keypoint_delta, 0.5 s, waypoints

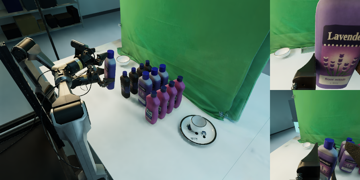R -178 411 710, 54 7 84, 84 0 -54, 74. L -150 587 756, 89 13 45, 44 3 -90, 85. Camera 771, 0 68 73, 100 0 0

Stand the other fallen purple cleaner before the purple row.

R500500500504500498496500503 L504478501482467541515473468
